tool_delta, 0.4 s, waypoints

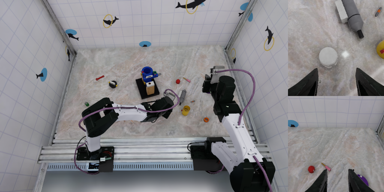R 298 705 502, -2 34 94, 100 0 2, 26. L 96 884 428, 43 71 56, 80 -1 -60, 46. Camera 945, -4 87 49, 100 4 0

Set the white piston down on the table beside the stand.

R500500500500500500499 L501492499502500499500
